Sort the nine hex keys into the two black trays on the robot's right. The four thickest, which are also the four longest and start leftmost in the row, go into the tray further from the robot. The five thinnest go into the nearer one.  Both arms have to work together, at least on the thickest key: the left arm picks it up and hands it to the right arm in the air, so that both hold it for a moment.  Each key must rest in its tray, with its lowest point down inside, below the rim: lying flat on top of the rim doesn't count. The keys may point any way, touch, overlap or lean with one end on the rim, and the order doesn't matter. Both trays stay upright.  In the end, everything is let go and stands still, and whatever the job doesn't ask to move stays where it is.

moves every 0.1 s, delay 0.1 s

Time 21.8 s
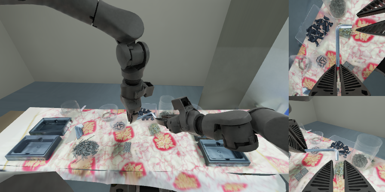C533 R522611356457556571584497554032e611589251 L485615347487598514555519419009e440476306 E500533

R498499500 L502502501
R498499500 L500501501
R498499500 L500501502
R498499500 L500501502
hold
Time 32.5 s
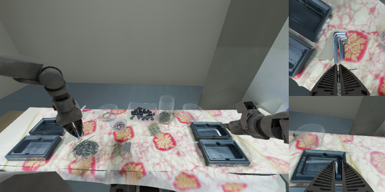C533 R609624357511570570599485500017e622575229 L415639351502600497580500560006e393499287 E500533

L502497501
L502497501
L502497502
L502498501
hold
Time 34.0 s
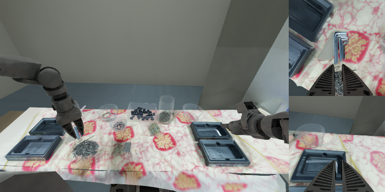C533 R609624357511571570599485500017e623574229 L414641351507600494578498562023e393501289 E500533

L498505497
L498502499
L499502499
L499502499
L499502499
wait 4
L498502501
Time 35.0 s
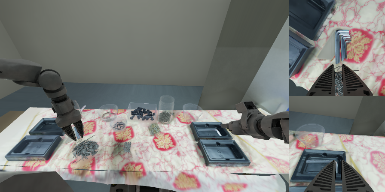C533 R609624357511571570599485500017e623574229 L414643350508599492578499563023e393503289 E500533

L497505501501499501500
L497505500502500502500
L498504499502500502500
L499500501
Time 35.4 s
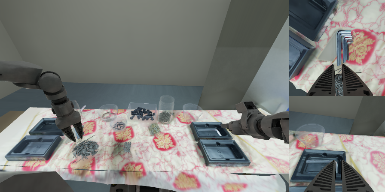C533 R609624357511571570599485500017e623574229 L413645350506600494578500563023e392503289 E500533

L498499500
L497500500
L497499500e502496501
L497499499e503495501
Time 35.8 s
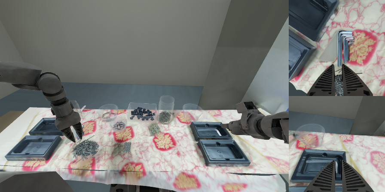C533 R609624357511571570599485500017e623574229 L412645350505600495578499563023e392503288 E500533

L496498500
L498499500
hold
hold
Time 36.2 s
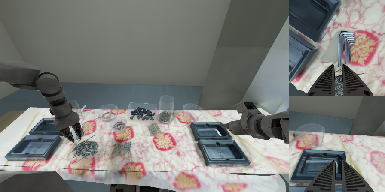C533 R609624357511571570599485500017e623574229 L411645350505600495578499563024e392502288 E500533

hold
L500499501500503500500
L500498503501505501500
L498499504501504501500
L499499505502502501500
L498500505
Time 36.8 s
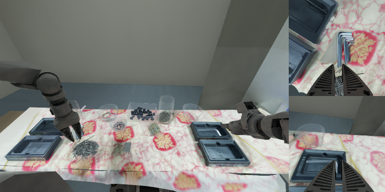C533 R609624357511571570599485500017e623574229 L411645350504600495580499560024e393502289 E500533

L499501504
L498502503
L499502502
L500502501
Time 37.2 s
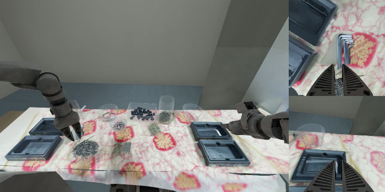C533 R609624357511571570599485500017e623574229 L410645351503600497580499560024e393502289 E500533

hold
L500501501501501501485
L500500501501500501485
L500500500500500500494
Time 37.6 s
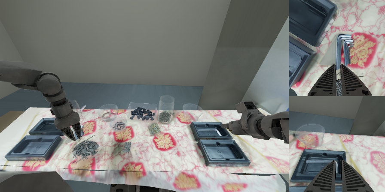C533 R609624357511571570599485500017e623574229 L410646352503600497580499559013e393502289 E500533

hold
hold
hold
L502499500
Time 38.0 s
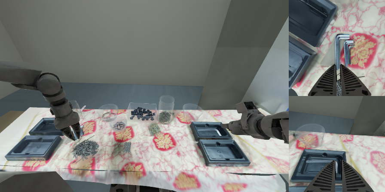C533 R609624357511571570599485500017e623574229 L409646352503600497580500560012e393502289 E500533

L501497500
L501492501
L500487501
L505482503
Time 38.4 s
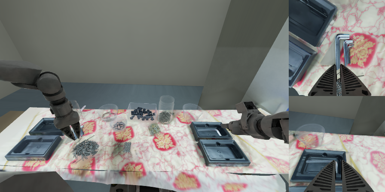C533 R609624357511571570599485500017e623574229 L409644352502600497581500559012e393502288 E500533

L508480505
L506486505
L503494503
L501498500
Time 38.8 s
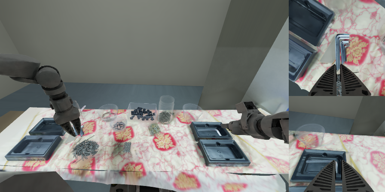C533 R609624357511571570599485500017e623574229 L411639353503600497580500560012e393499287 E500533

L501498500
L501498501
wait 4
R496495499500499501500 L500494500501504501500
R492489499 L501489500501509501500
R482488497501496501500 L502484500500514502500
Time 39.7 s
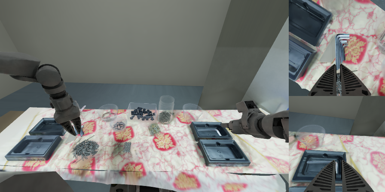C533 R608623357509571570599486501017e623574229 L412637353502600497583500556012e393498287 E500533

R477486497502495500500 L503480500500517503500
R468489495501494501521 L507477502501519503500
R463488494502493501520e503495498 L511478501502520503500e511479501
R460488494503492501510e502495497 L517479501501520503500e514476503
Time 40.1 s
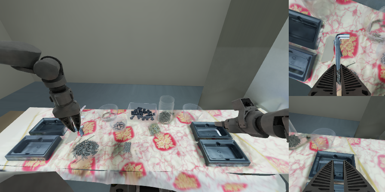C533 R597617356503569572599488508031e623574229 L415629351499600497594502535012e395494287 E500533

R456490493502492502500 L521476503502520503500
R455491494502492503500 L528480501501520503500
R455491494502492502500 L535482499501520503500e522478508
R454490495503491502500 L541486498501520504500e528476511
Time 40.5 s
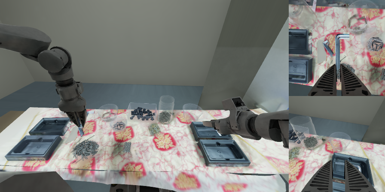C533 R582614353494567574598490517036e624573229 L424622351495600499599505511012e399487288 E500533

R454490495503491502500 L545487500501520504500
R455490496503492502500 L545491500501520503500
R456489497504492502500 L542497497500520504500
R455490496504492502500 L540500495500520504500e530490514
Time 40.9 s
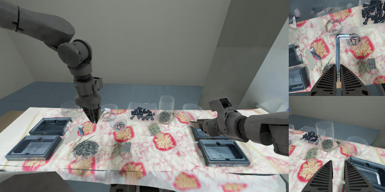C533 R564611350482565574595493529036e624573231 L442616350492600503598509483012e409479293 E500533

R455490497503492502500 L538501496500520504500
R457490500504492502500 L537501497500520504500
R456490501504492502500 L536502496500520504500
R456491502504492501500 L535503495500520503500
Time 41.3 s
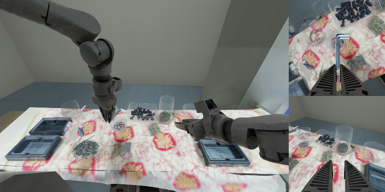C533 R542609347469561573591497541036e626572238 L460614349488599508588514454012e422475299 E500533

R457490505505493501500 L535504496500520503500
R460490510505493501500 L534504496500520504500
R463488515506494501500 L534504496500520504500
R471489521506496501500e479528528 L530505497500518503500
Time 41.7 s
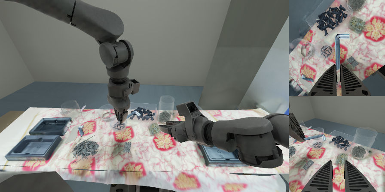C533 R523610345459559569586499552036e626572250 L475614348487598512570518431012e432475303 E500533

R475492521505497501500e475530521 L526505497500515503500
R483499517503498500500 L519504498500511502500
R489500516 L514504499500509502500
R496500510 L507503500500505501500
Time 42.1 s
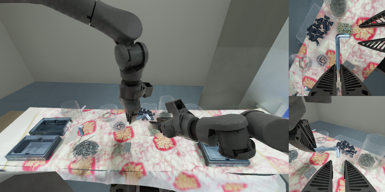C533 R514610350455556570583498555036e618581258 L484615347486598515555520419012e439476306 E500533

R500497506 L502503499
R501498503 L499502500
R501499502 L499502501
L500502501
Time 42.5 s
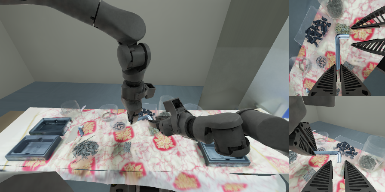C533 R513610352455556570583498555036e617582260 L485615347486598515553520418012e441476306 E500533

hold
hold
hold
hold
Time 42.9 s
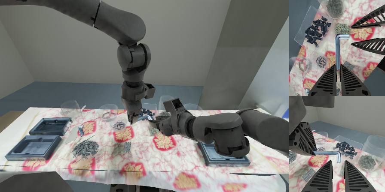C533 R513610352456556570583497555036e616583260 L485615347486598516552521417012e441476306 E500533

R496505508
R492510515
R491508517501500501500
R491506515
R494504508501500500464
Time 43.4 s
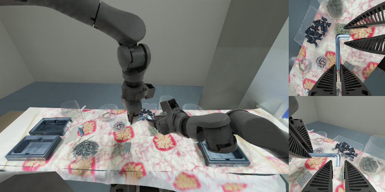C533 R511614357456555571584496555036e613586262 L485615347486598516552521417012e441476307 E500533

R497500503501500500464e494505500
R499499500500500500485
R499500499499500501488
R499500499499500501488
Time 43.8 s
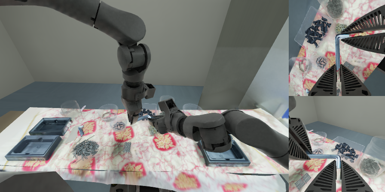C533 R510614359456555572584495555013e610588262 L485615347486598516552521417011e441476307 E500533

R499500499499500501488
hold
hold
hold
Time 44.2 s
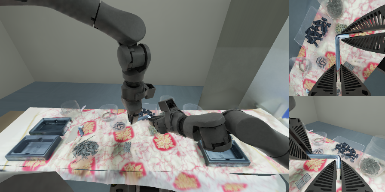C533 R510614359456555571584496555012e610588262 L485615347486598516552521417011e441476307 E500533

hold
L499500500500500500509
L499500500500500500509
L499500500500500500506
hold
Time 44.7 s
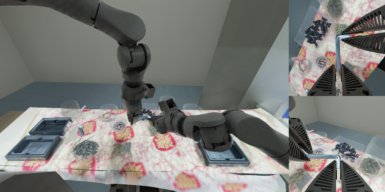C533 R510614359456555571584497555011e610588262 L485615347486598516553520417018e440476306 E500533

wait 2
L491500497500498500500
L481500493500495500500
R506500499 L476499493500489498500
R511500499500502499490 L474499495500485497500
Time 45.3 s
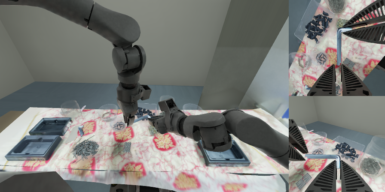C533 R510614359456555571584497555011e611587262 L479616345485598514557520420018e437476305 E500533

R520503496499504498490e506497489 L474498498500483496500
R527501496499505498490 L475498499500481496500
R536506492497506498490 L475498500500480496500
R543505492497508498490 L477498501500480496500
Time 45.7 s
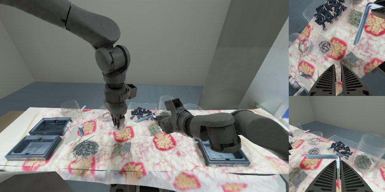C533 R519613358461556573587496550011e615584258 L468617343486599510575517436018e428475302 E500533

R548508490496508497490 L478498502500480497496
R549510489496508497490 L478499503501480497500
R548512487495508497490e513482469 L477499505501480496500
R547514485494508497490e506489467 L476499504500480496500
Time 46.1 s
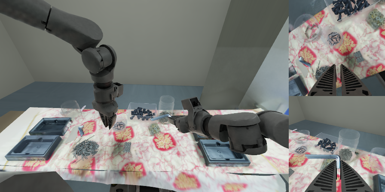C533 R536612358470558576592495540011e624576250 L460618343487599506589515457015e421475299 E500533

R547516485495508497490 L474500505500480497500e489496489
R548517486495508498490 L472501506501480497500e490495489
R549517488495508498490 L470501509502480496500
R550516491495509497490 L467503509501480496500
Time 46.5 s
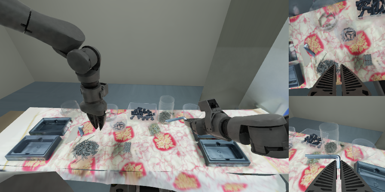C533 R558615355482563576596494527011e625572236 L447620344490599501599510486015e414476294 E500533

R550514493496508497490 L458508511500481496500
R550513494496508498490 L450512514501482497500
R550515494496508498490 L454519513501482497500
R550514496496508498490 L463524511500481497500e477528498
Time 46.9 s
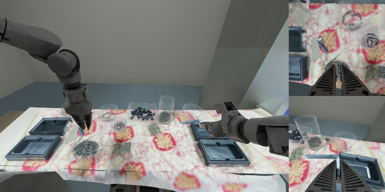C533 R578618353493567574598493516011e624573228 L429624348494600499599506513015e406481291 E500533

R550514498497508497490 L474526507500480497500e480529500
R548514499497508497490 L483528501499479496500
R541513500498506498490 L490526501499480497500
R535512501498505498490e496505497 L492525502499480497500
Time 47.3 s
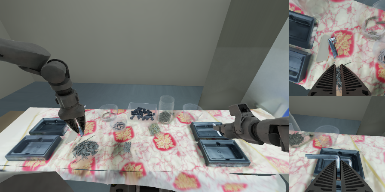C533 R597623353503569572599491506011e623573224 L419634352498600498592502539015e399491291 E500533

R527510500498504498490e496505500 L495522501499482497500e487523498
R521506503499503498490 L497519500500484498500e486522496
R512503502 L498517495499488498500
R505501501 L500510498499492499500
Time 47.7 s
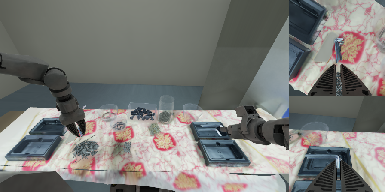C533 R606626354507571570599489501011e622574224 L416642353502600498581500559015e396498291 E500533

L501504501500495499500
L501501502e497504498
hold
hold
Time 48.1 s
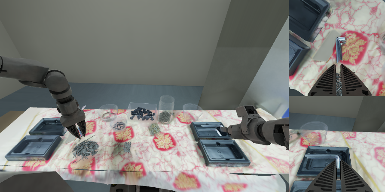C533 R606627354507571570599489500011e622574224 L417643354503600497577499563015e395499291 E500533

hold
hold
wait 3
R500509503 L498500501498503503500
R500517506 L497501500496506506500
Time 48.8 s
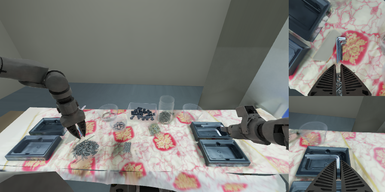C533 R607627354508571570599488501011e622574224 L417644354503600497577499564015e395500291 E500533

R500518508 L499502499495508507500
R501518508 L501503499495508507500
R501516505 L501503499495505506500
R500514504 L501503498496503504500
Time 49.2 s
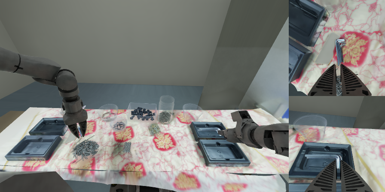C533 R607636356508571570599488501011e621575225 L415644354492599492583511555015e401499298 E500533

R500508502 L500505495497501502500
L501502498
L501501499
L502501498
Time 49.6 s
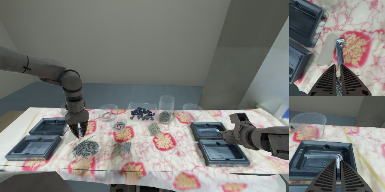C533 R607639357508571570599488501011e621576224 L414646354489599489583516554015e403501300 E500533

L503500498
L503500499
L503500499
L502500499
hold
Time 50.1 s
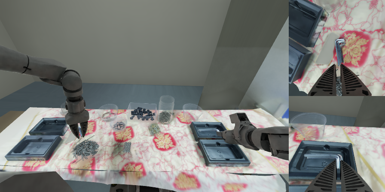C533 R607639357508571570599488501011e621576224 L414646354489599489583515553015e403501301 E500533

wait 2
L500500499
L501500499
L499500498
L498500498
L496500498
L494499499
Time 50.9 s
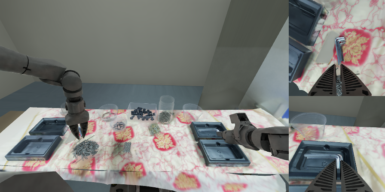C533 R607639357508571570599488501011e621576224 L415646352489599488583515553015e403501300 E500533

L493499501
L493499502e503495501
L491499504e504495502
L491498506
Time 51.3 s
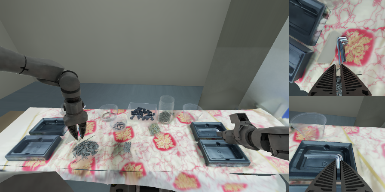C533 R607639357508571570599488501011e621576224 L413646352490599488583515554015e403501300 E500533

L495498505
L497499503
L498500502
hold
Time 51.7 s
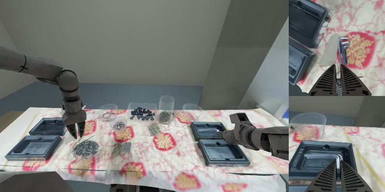C533 R607639357508571570599488501011e621576224 L411646353489599488583515554015e403500300 E500533

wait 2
L501500501502499497500
L502500501504497495500
L501500501504497494500
L500500503504498494500
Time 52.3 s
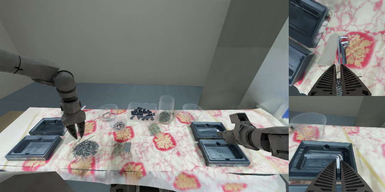C533 R607639357508571570599488501011e621576224 L412646353494599491583510556015e401501298 E500533

L498500503504499495500
L497499504503500495500
L497499504502500496500
L495499505502499498500
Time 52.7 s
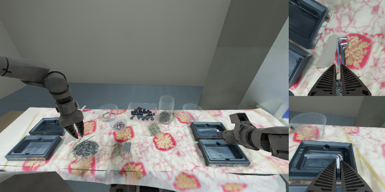C533 R607639357508571570599488501011e621576224 L412646355501600496583501556015e397501294 E500533

L497499503
L499499502
L499499502
hold
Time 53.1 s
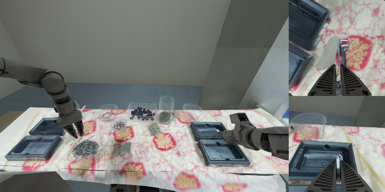C533 R607639357508571570599488501011e621576224 L411646355503600497582500557015e396502293 E500533

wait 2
L500500501
L500501501
R500500500500500501514 L500501500500500500486
R500500500500500501509 L500501500500500500486
R499500500500500500507
hold
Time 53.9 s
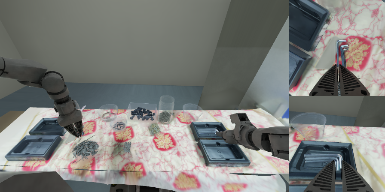C533 R607639357508571570599489501018e621576224 L411646356503600497582499557004e396502293 E500533

hold
hold
R499493499 L500499500
R499487499 L500498499
R500481497 L500492499
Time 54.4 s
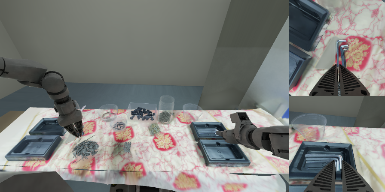C533 R607637357508571570599489501018e621575224 L411646356503600497582499557003e396502293 E500533

R500477495 L500487500
R499474494 L505482503
R499473494 L510480504
R499484496 L508487504
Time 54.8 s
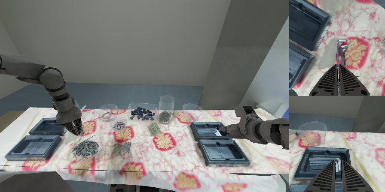C533 R607626356508571570599489500018e622574225 L411641356502600497582500557003e396500292 E500533

R500496498 L505494502
L503497500
L503498500
L503498500
L503498500
